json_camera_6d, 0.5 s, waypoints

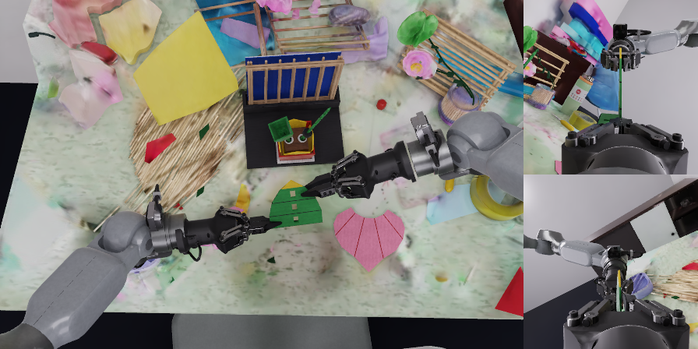R 80 30 1094, -93 30 23, -4 -68 73, 13. L 30 91 1147, 99 -13 -4, 6 68 -73, 2. Camera 1326, 0 -28 -96
{"right": {"position": [0.080, 0.030, 1.094], "rotation": [-0.377, -0.666, -0.644, -0.038, -0.684, 0.729], "gripper": 0.013}, "left": {"position": [0.030, 0.091, 1.147], "rotation": [-0.123, -0.723, -0.679, 0.058, 0.678, -0.733], "gripper": 0.002}}

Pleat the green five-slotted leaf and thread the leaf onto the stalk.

{"right": {"position": [0.073, 0.033, 1.094], "rotation": [-0.373, -0.666, -0.645, -0.041, -0.683, 0.729], "gripper": 0.000}, "left": {"position": [0.030, 0.091, 1.147], "rotation": [-0.124, -0.724, -0.679, 0.057, 0.678, -0.733], "gripper": 0.000}}
